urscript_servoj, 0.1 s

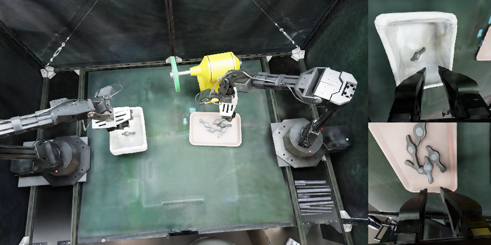R joints -34 6 27 15 70 -25, 120 -208 60, -33 -9 -94, 91 -30 -29, 24. L joints 22 -21 44 -4 52 -71, 94 211 122, 4 -28 -96, 9 -95 29, 22. Camera -221 -6 1044, 32 -1 -95, -7 -100 -1
servoj([-0.5913, 0.0995, 0.4702, 0.2559, 1.2262, -0.4277]) # right
rq_move(156) # right
servoj([0.3756, -0.3699, 0.7607, -0.0774, 0.8989, -1.2362]) # left
rq_move(162) # left

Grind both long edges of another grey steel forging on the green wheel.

servoj([-0.6095, 0.1299, 0.4590, 0.2834, 1.2475, -0.4600]) # right
rq_move(154) # right
servoj([0.3676, -0.3611, 0.7232, -0.0818, 0.9603, -1.2361]) # left
rq_move(158) # left
